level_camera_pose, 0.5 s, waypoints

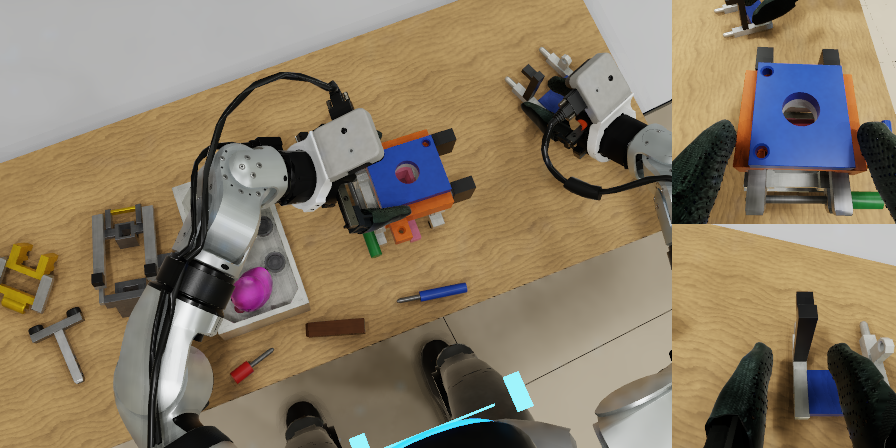R 236 878 386, -58 50 64, 74 1 67, 33. L 48 806 269, 76 60 25, 32 -1 -95, 73. Camera 951, 0 97 26, 100 0 0
R559720347442550564574501567033 L512701317576560525532499405073

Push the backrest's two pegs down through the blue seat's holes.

R557723350443551565575499566032 L513699317578558525530501405074
